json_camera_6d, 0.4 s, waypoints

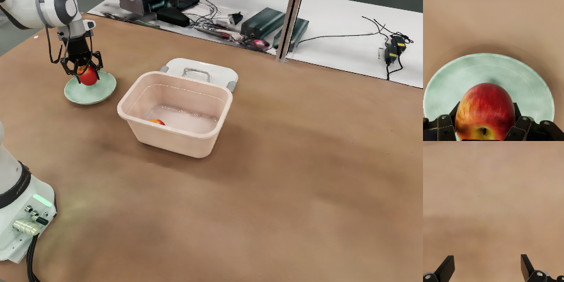R 693 -234 515, 1 59 81, 94 28 -21, 87. L -482 -242 1066, 4 76 65, 92 -28 27, 67. Camera 728, 1 -63 -78
{"right": {"position": [0.693, -0.234, 0.515], "rotation": [0.349, -0.761, 0.548, 0.937, 0.277, -0.212], "gripper": 0.087}, "left": {"position": [-0.482, -0.242, 1.066], "rotation": [-0.391, -0.588, 0.708, 0.920, -0.282, 0.273], "gripper": 0.067}}

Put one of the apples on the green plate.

{"right": {"position": [0.693, -0.234, 0.515], "rotation": [0.349, -0.761, 0.548, 0.937, 0.277, -0.212], "gripper": 0.087}, "left": {"position": [-0.483, -0.240, 1.084], "rotation": [-0.381, -0.609, 0.696, 0.924, -0.283, 0.259], "gripper": 0.027}}
